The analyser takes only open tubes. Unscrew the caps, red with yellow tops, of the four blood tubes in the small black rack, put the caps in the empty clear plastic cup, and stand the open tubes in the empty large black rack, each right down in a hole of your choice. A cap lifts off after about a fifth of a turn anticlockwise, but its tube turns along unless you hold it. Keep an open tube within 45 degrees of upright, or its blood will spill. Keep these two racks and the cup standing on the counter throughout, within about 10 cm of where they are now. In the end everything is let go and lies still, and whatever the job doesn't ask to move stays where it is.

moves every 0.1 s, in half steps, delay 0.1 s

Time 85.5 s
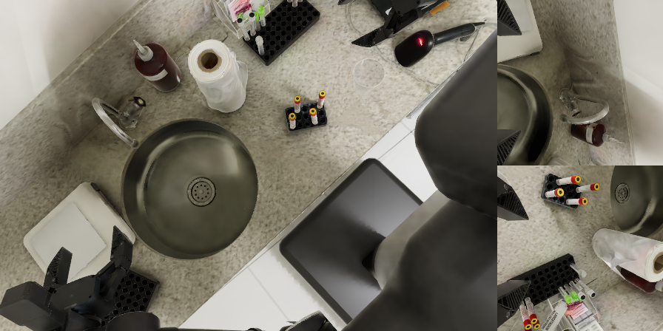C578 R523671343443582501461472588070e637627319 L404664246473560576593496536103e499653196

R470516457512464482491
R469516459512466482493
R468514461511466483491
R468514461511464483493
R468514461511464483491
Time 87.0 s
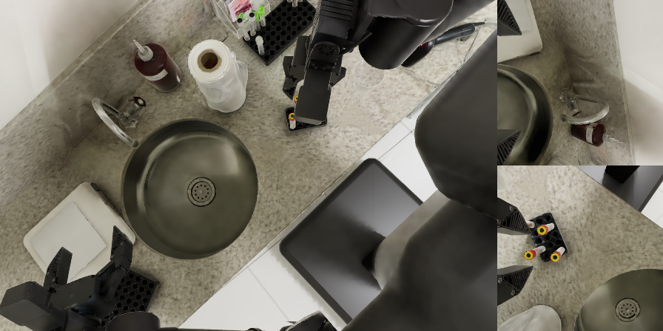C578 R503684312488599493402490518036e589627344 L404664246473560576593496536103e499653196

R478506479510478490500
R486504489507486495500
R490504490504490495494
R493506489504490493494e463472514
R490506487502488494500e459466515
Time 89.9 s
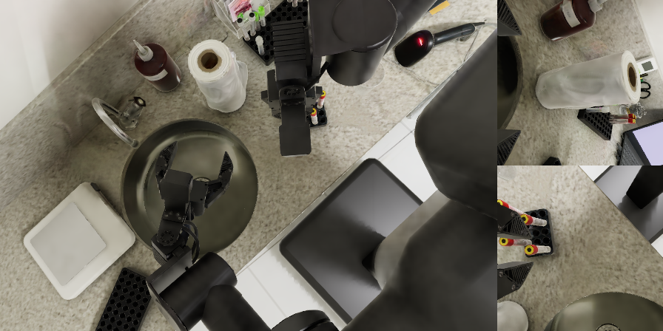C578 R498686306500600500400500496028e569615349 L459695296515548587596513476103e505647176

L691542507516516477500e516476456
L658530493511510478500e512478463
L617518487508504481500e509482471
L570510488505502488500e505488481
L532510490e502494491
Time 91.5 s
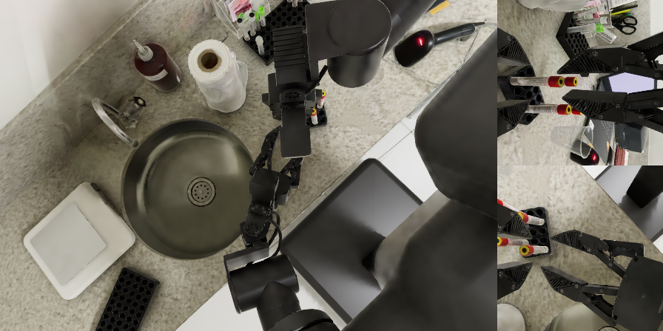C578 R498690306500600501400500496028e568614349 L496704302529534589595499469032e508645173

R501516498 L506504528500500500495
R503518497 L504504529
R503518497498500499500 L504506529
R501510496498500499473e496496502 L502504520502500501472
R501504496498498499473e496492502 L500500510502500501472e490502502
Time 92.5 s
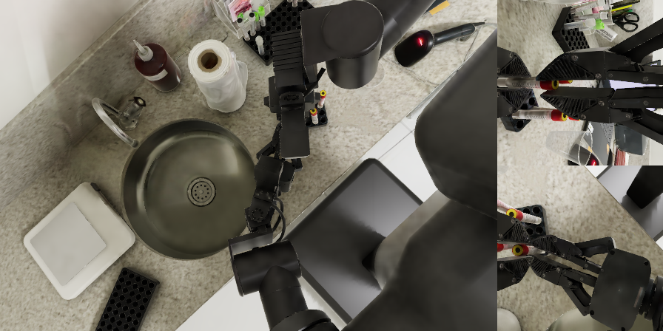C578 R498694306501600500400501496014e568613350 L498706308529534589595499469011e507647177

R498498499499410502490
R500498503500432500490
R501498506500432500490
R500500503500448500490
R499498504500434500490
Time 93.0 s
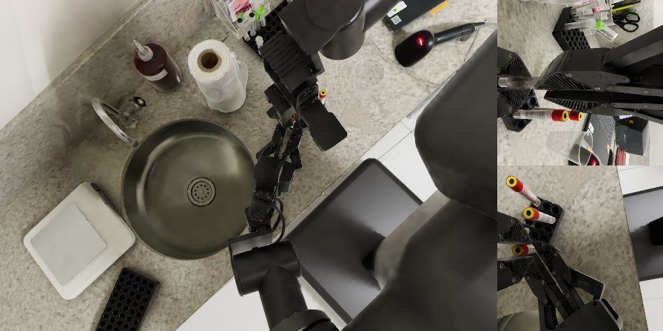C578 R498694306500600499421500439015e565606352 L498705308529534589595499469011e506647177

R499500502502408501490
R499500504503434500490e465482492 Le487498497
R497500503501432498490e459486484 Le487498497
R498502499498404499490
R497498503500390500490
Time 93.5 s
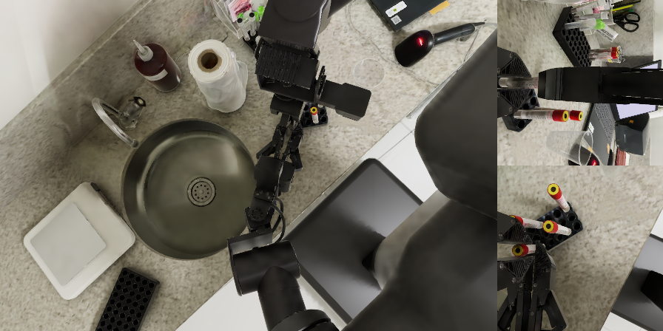C578 R498694306500600499486499401015e556599350 L498706308529535589595499469011e505647177

R499488502500438500490
R499478502501486498490
R500474500 L502494501
R500472500e506496505 L502490501
R500472500e508498506 L501486498
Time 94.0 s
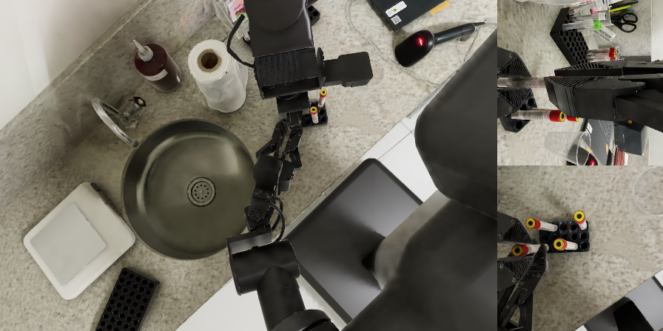C578 R498689306501600500513500401015e549594348 L497704309529534590595500469011e505647176

R500472497 L501484496
R504474501 L499480494
R505474507 L499478494
R511476509 L499480494
R515478513 L501480496
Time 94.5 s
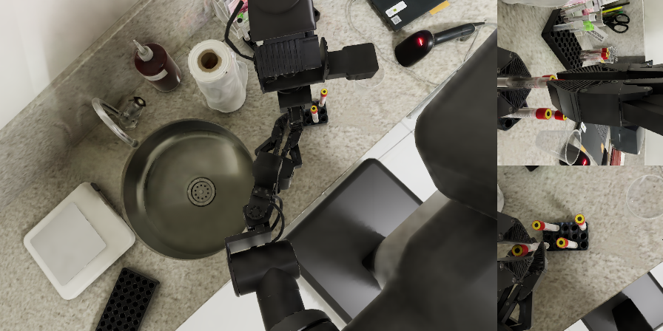C578 R499683306501600499513499401015e551592349 L498698309529534589595499469011e505646175

R511486509 L501488496
R503494505 L501496496
hold
L500502497
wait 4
R520504511500512500490
R538510523500522500490
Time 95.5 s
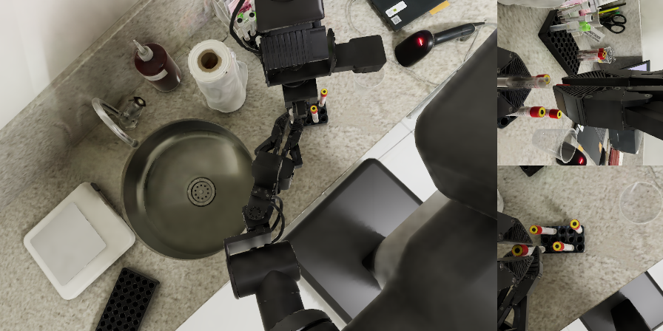C578 R501681308500600500510500401015e556591352 L498696308529534589595499469011e505645173

R553514530500526500490
R556514526500528500490
R555514525498528499490
R555514525498526499490
R554514526498526499490
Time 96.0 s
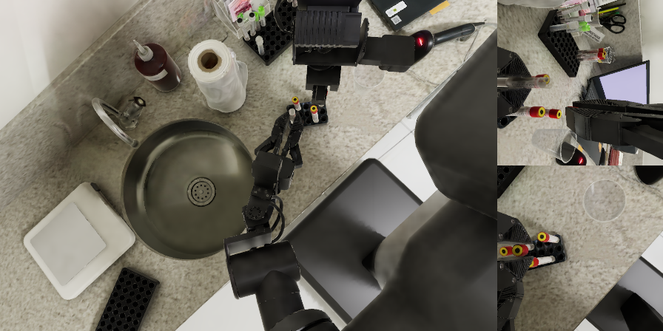C578 R513684316499600500486500401015e572592358 L498696308529534589595499469011e505645173

R555514525498528499490
R555514527501528498490
R555514527501526498490
R554514526498526499490e577514498
R554514526498528499490e578512497
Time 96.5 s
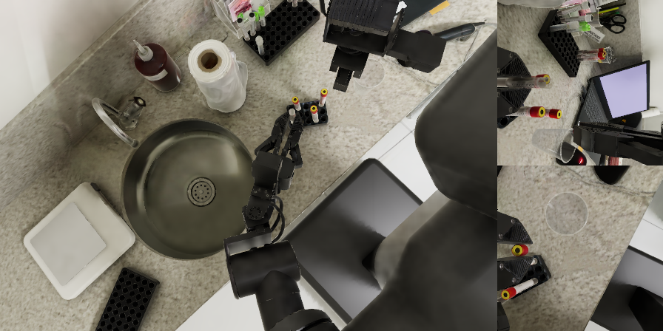C578 R527686323500600500463500407015e590594360 L498696308529534589595499469011e505645173

R551514526500528500490
R551512526500528500490
R548518524500526500490
R545526521500524500490
R530542511498514499490
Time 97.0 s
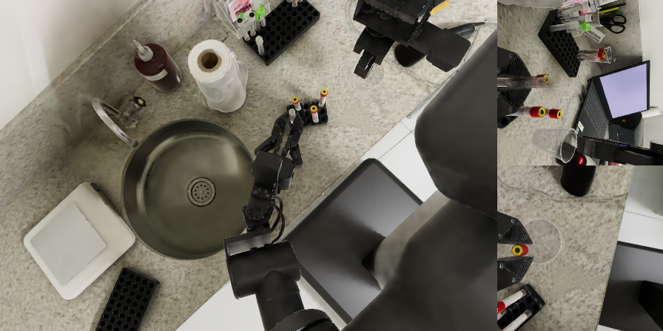C578 R538690331499600501442500419015e605595359 L498696308529534589595499469011e505645173

R517556504498506499490
R508554499
R507548495
R502532494498500499507
R504520495
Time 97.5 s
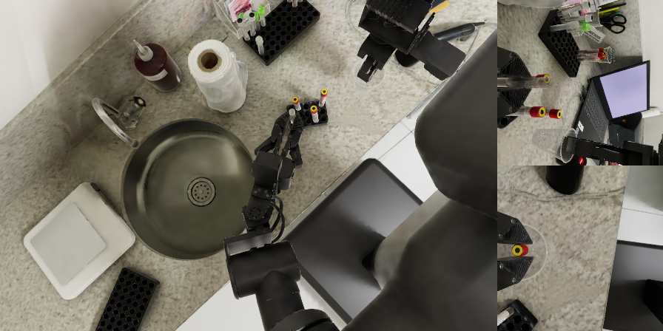C578 R540701331499600501440500420015e607598357 L498696308529534589595499469011e505645173

R501508498500500500514
R501504498
R501500498
R503500500
R503470500
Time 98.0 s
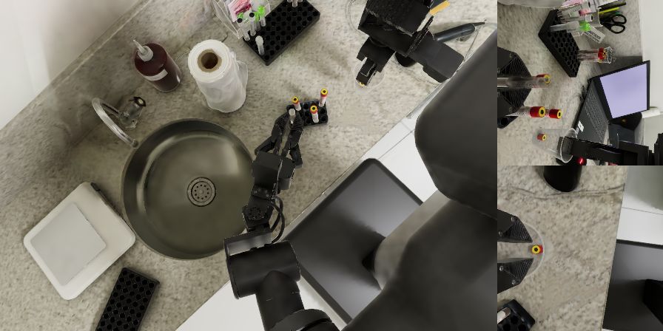C578 R540702331499600501440500420019e607598357 L498696308529534589595499469011e505645173

R503442500
R484436494500510500500e511492499
R469446487502520501500e501502498
R462470477500526503500
R465486474499524502500
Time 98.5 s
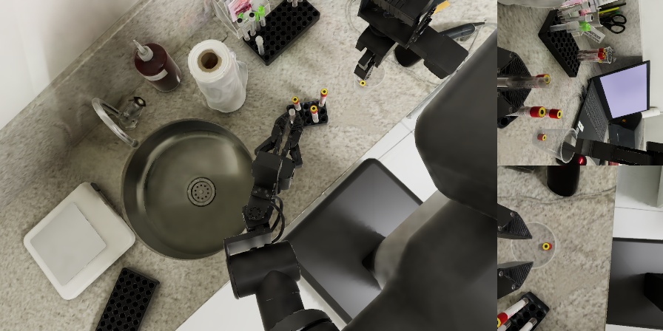C578 R536689329500600501430501429027e608597357 L498696308529534589595499469011e505645173

R472494474497520500500
R483498483499510502500
R486498486499508502500
R485498487500510500500
R485496487500510500500
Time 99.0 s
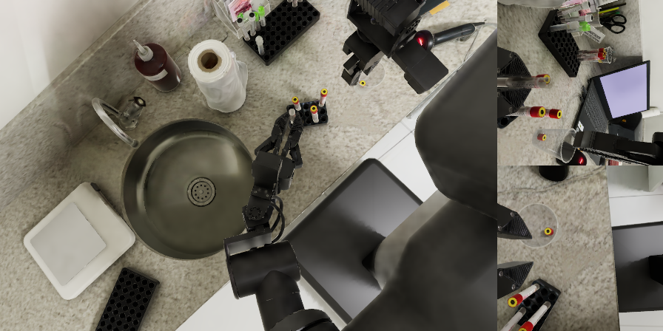C578 R531688326500600501421500439027e606599357 L498696308529534589595499469011e505645173

R487498487500508500500
R489498488497508500500
R487498487497508500500
R488498490500508500500
R490498490
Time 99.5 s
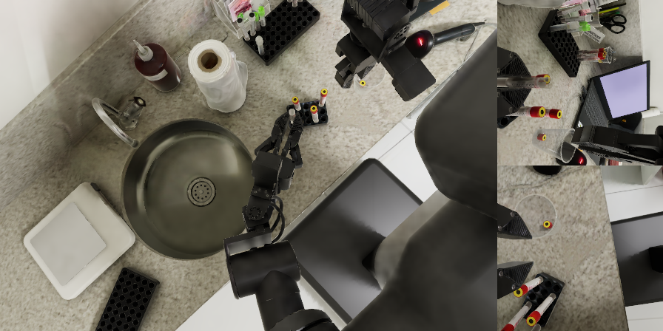C578 R529688324500600501416500445027e604600357 L498696308529534589595499469011e505645173

R495500493
R497500497
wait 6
L486498501500494500490e501500498
L448494501503480500490e508498496
L394488496505462497490e518496494
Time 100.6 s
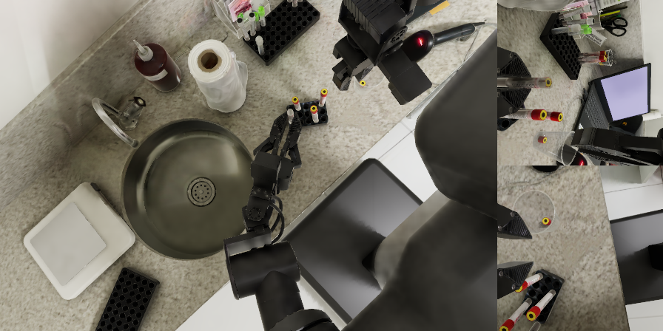C578 R528687323500600500416500445027e603601357 L493696308524534591597499475011e507645173

L345486481507442495490e528494492
L305490451504426495490e536492488
L282496409502416494490e543488486
L268500361501408496490e547486484
L274506312498404496490e548482483
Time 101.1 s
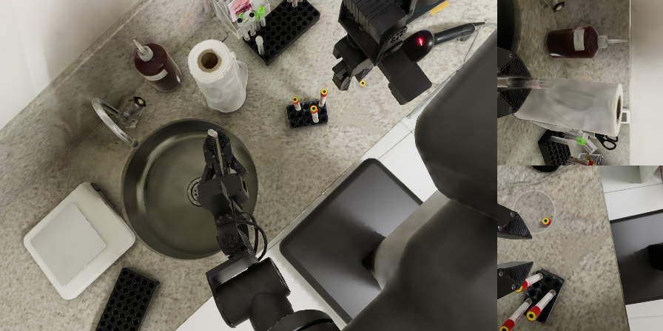C578 R528687323500600500416500445027e603601357 L442694291462531587591495542011e514643170

L297510268497404495490e548480483
L334510242494406495490e548478483
L373508230490412497490e547476484
L417502245490424497490e541478485
L450498275491434498490e536480488
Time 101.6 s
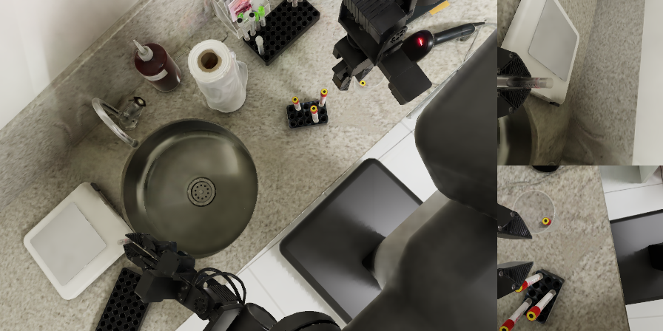C578 R528687323500600500416500445027e603601357 L401696227412537530532498595011e524638166

L476496325494450498490e528484492
L493494398497472500490e517490496
L500496459499490502490e510496498
L501500493
hold
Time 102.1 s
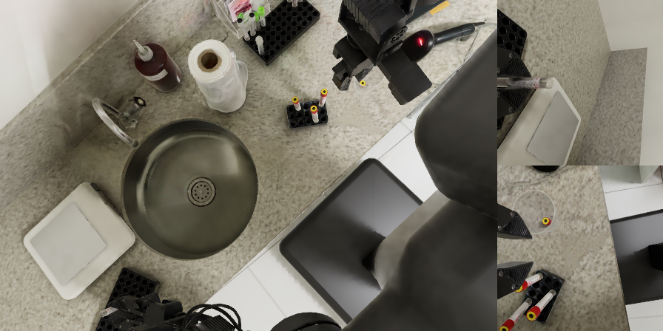C578 R528687323500600500416500445027e602601357 L398696203408538508509501600011e528635164

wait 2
R491500492500508500500 L502510501
R480500486500516497500 L503522505
R477500478498518496500 L502530507e473498486
R475500480500516497500 L501530508e462496479
R478500482500516497500 L501530506
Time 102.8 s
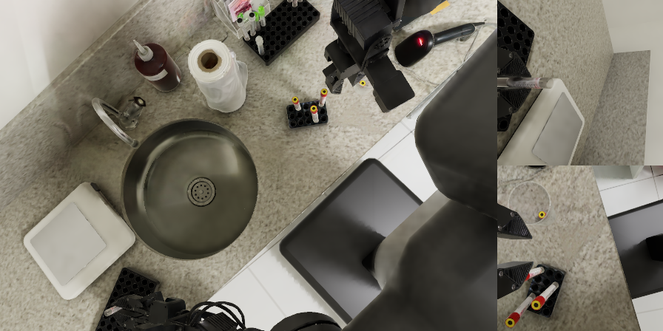C578 R524687320502600500410502456027e597604357 L398700203407537508508500600011e525636164

R478500482500518497500 L503532503
R476500482501518496500 L499520504e474498491
R476500482501516496500 L498510506e470494483
R474500481500516497500 L498504506497502500520
R476500482500518497500 L502504501498502499520
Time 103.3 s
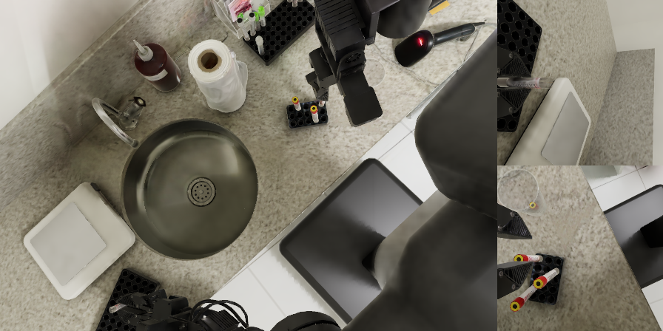C578 R518687316505600500404505472027e589608356 L398705203408537508508501600013e520635161

R476500482498518496500e458502497 L512498502500502500516
R477500484500516497500e457496498 L523492501500500500506e498480477
R478500489503514497500 L526490500e498478475
R482500488501512496500 L523494503
R486500489500510497500 L520496501
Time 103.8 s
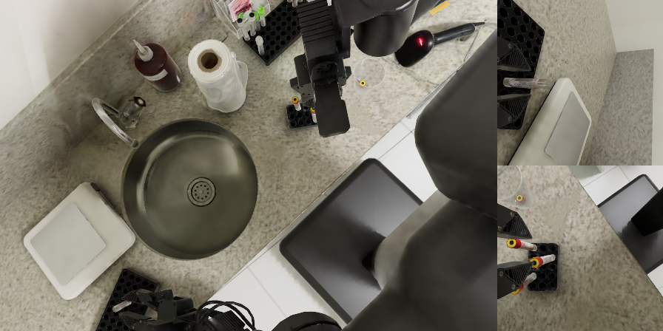C578 R512687312509600499401509487027e580609355 L402703203408538508509501600029e520632158

R492500494 L513496500
R495500496500504500500e483484504 L510498500e493488486
R493500496501506498500e478480505 L510496500e491488485
R490498500503506500500 L510496503
R493500496501506498500 L512496502
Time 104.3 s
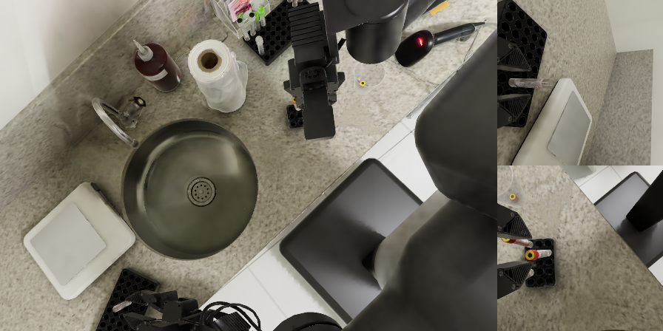C578 R510687310509600498401509492027e575608354 L405702202408538508509501600029e520630156

R494502495 L512496502
R494500495500504497500 L510498500
Re487486503 L507500501
Re493486505 L504500501e495494493
R499500504 Le494496495
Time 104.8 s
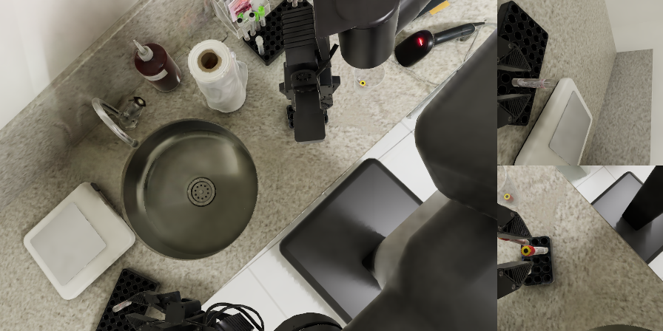C578 R509687310511599497401511496027e573608354 L406702202408537507508501600029e520629155

hold
hold
hold
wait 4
L503502515500506500500e498500499
L513506557501518498500e497504503
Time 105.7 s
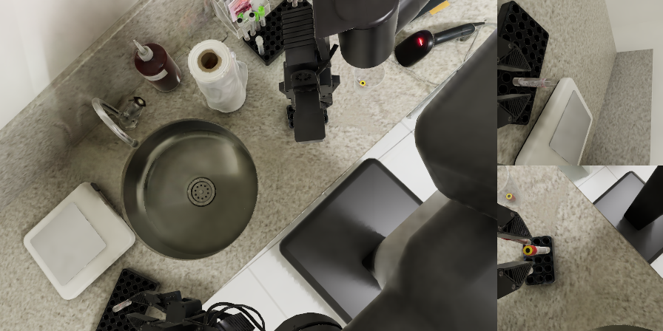C578 R509688310511599498401511496027e572607354 L407702203408538509510501600029e520630155

L529510612504534498500e497512510
L551512664507550498500e496520517
L578512701510564498500e495524522
L611510724511572496500e494528526
L643506732511578496500e493530531
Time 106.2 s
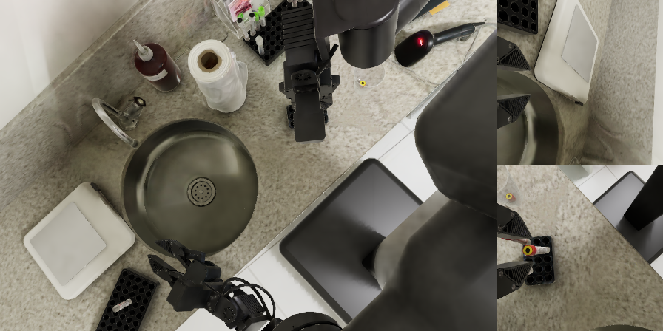C578 R509688310511599498401511496027e572607354 L424705246424538553556496583029e519633159

L671498724511582496500e493532533
L693492703510584498500e492530535
L706486672510584498500e490528534
L707486639507580498500e490526534
L693486602503572500500e492524532
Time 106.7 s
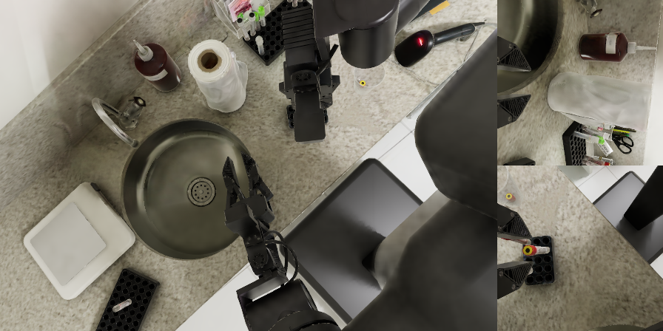C578 R509688310511599498401511496027e572607354 L475705293484535592597489520029e517639165

L673486573503564500500e493520528
L641488546503552500500e492518525
L602492527500538500500e495514519
L558496514500522500500e497508513
L520496511502508501500e496506507
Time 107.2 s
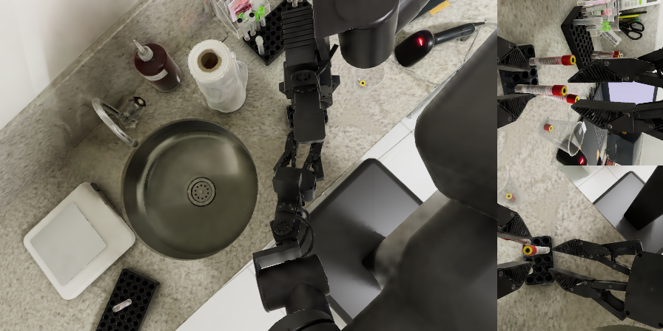C578 R509688310511599498401511496027e572607354 L508703303524534591597489479029e515643170

L503498505
L497500503
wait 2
R500508500 L501504511
R503516500 L503508521
R504520501 L505508525
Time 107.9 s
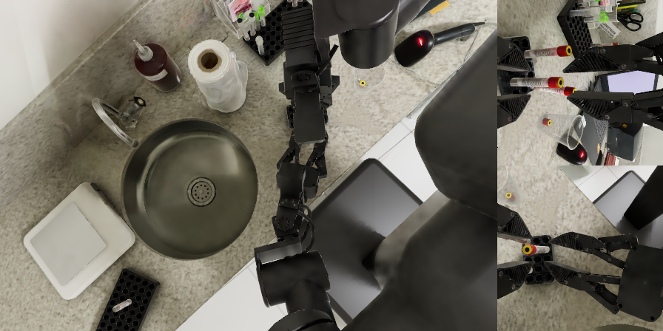C578 R509689310510599498401510496027e572608354 L509704305524534591597490478029e515644172

R504522501502500501500 L504506527e482512519
R503522500 L506508528e478512518
R507524498e496500499 L507508526
R504516501e494496501 L504506517
R502508504 L501502511
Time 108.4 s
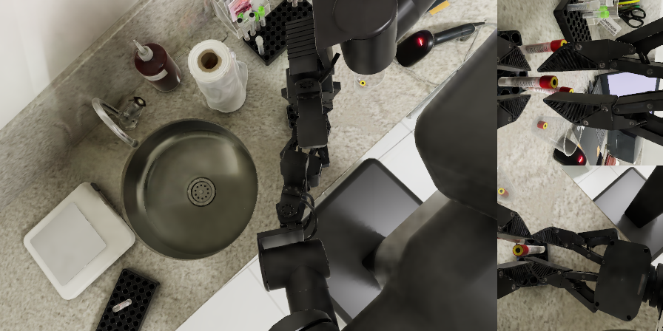C578 R510694309510599498401510495027e572609353 L510705311524534591597490478029e512646176

R499502504501500498473 L499502504500500500471
R500502503501500498473 L499502502500500500471e487502500
R500502503500500500481 L499502502500500500480e487500500
R499502502500500500487 L500500500500502500490
R499500502500500500487 L500500500500500500490
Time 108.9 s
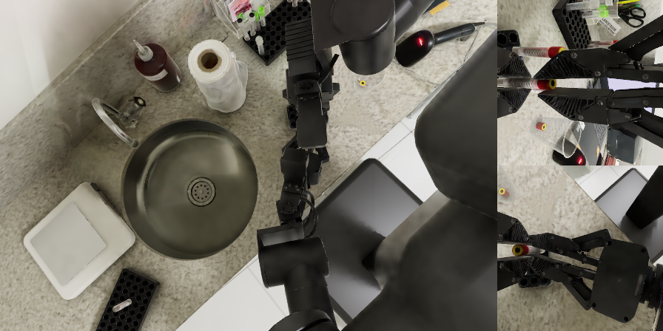C578 R509694309510599499401510495014e572607354 L510705312524534591597490478011e511647177

R500500503500500500487 L500500500500500500490
R502500501494454501490
R500500500492414501490
R500500503494432501490
R499500504493432502490
R500500503494448501490
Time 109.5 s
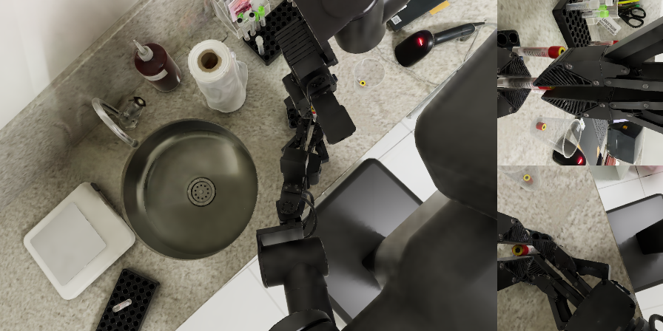C578 R510694309510599498417507445014e570603355 L510705312524534591597490478012e511647176

R497500503494438501490 Le484500497
R499502502496450502490e481494495 Le481500498
R499500502494434501490e469494490
R498502499490404502490
R497500500489388501490
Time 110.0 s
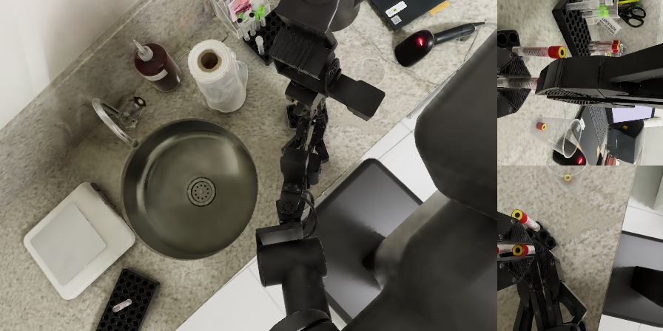C578 R510694310510600498465502406014e564598354 L510705312524534591597490478012e509647176

R497500500489388501490
R496492499494438501490
R494482498500486500490
R496474499 L500494500
R493470499e499492502 L499488502
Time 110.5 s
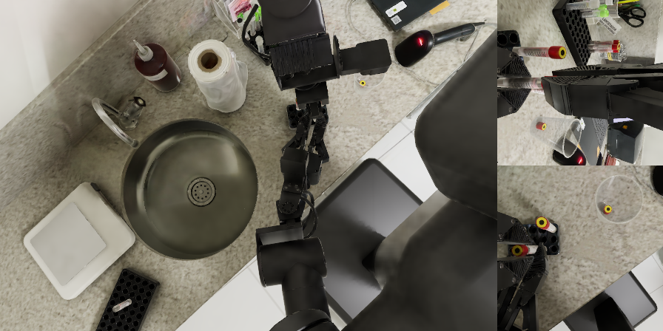C578 R510691310510599499513497401014e554594350 L510705311525534591597490478011e509647176

R496470499e502494501 L499478502
R497472500 L496474499
R500472503 L495474496
R499470504 L493472496
R505476509 L492478491
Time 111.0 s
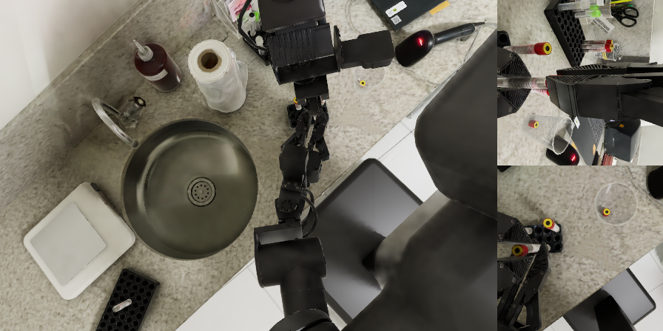C578 R509684310510599498512497401014e554591352 L510699312525534591597490477012e508646174

R513480513 L491484485
R514488511 L493492484
R511494509 L493494486
R509498508 L495498491
R509498508 L495498491
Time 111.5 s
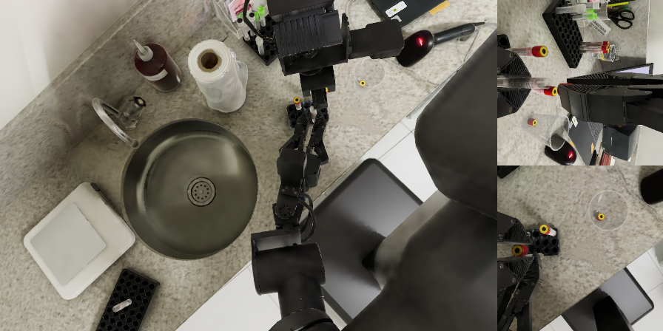C578 R512682312510599498512497401014e557589353 L509697309525534591597490477012e508644171

R508498506 L496498489
R506498505 L495498491
R503498503 L497500495
L497500497
hold
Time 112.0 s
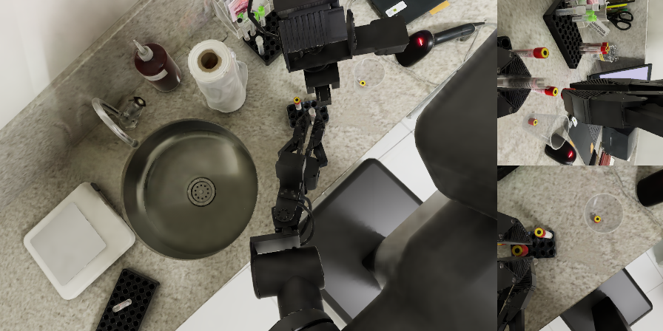C578 R513681313510599498513497401014e561589355 L508696308525534591597490478012e508643170

L497502497
L497502497
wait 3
R518506512502514501490
R537512525503530503490
R551516529502538501490
R555518525500536503490
R554518526500536503490
R554518526500536503490
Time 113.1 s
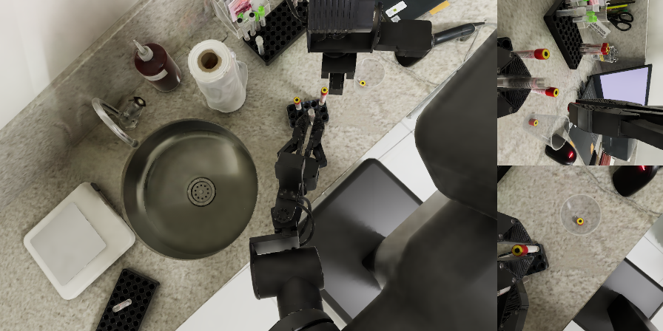C578 R523684321505600499483500402014e578590359 L508697308524534591597490478012e508643170

R552518525500538503490
R553518523500538503490
R552518525503536503490
R552518525503536503490
R549526522500534503490
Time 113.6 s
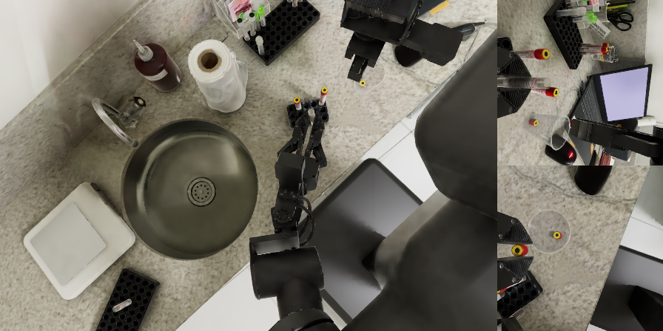C578 R534688328501600501452501413014e598593360 L508697308524534591597490478012e508643170

R546534520499532502490
R532548508498518499490e537524486
R517556498498506499490e510532490
R506552492
R504546493
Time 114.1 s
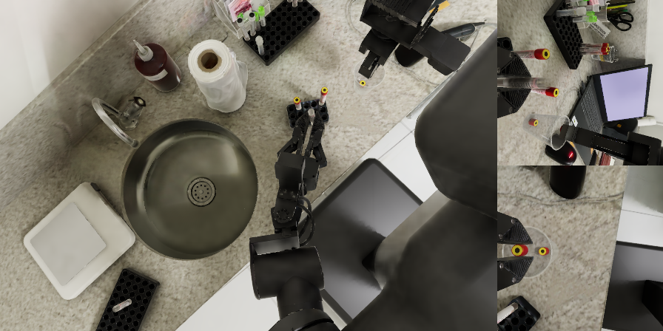C578 R540698332499600501440500420014e608596358 L508697308524534591597490478012e508643170

R504532495498502499507
R505520494
R504510495498500499514
R503506497
R503502497
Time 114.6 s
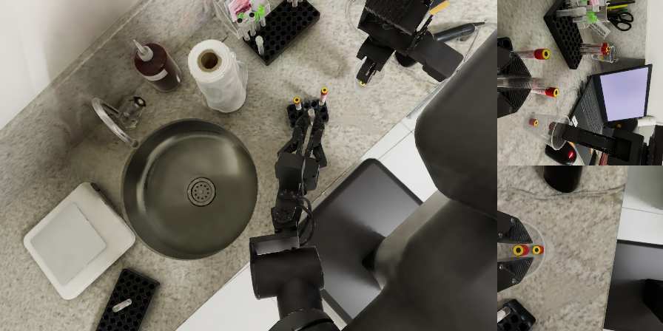C578 R540702331499600500439499420019e607598357 L508697308524534591597490478012e508643170

R504500498
R503472500
R503444500
R484438497502508501500
R469448493502516501500
